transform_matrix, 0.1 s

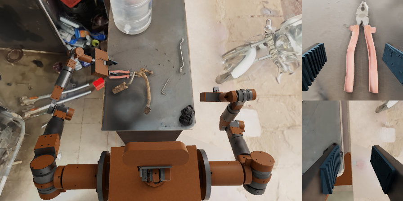R 380 -323 209, 34 -1 -94, -5 -100 0, 37. L 644 217 66, 8 -68 -73, -100 -7 -4, 70. Camera -9 14 1246, 34 -2 -94, -2 -100 1
right matrix: 0.940 -0.045 0.337 0.380 -0.043 -0.999 -0.015 -0.323 0.337 0.000 -0.941 0.209; gripper: 0.037
left matrix: 0.021 -0.997 0.079 0.644 -0.728 -0.069 -0.682 0.217 0.685 -0.044 -0.727 0.066; gripper: 0.070

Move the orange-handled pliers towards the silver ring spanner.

right matrix: 0.940 -0.045 0.338 0.380 -0.042 -0.999 -0.016 -0.323 0.338 0.001 -0.941 0.209; gripper: 0.036
left matrix: 0.022 -0.998 0.065 0.640 -0.719 -0.061 -0.692 0.213 0.694 -0.031 -0.719 0.065; gripper: 0.080
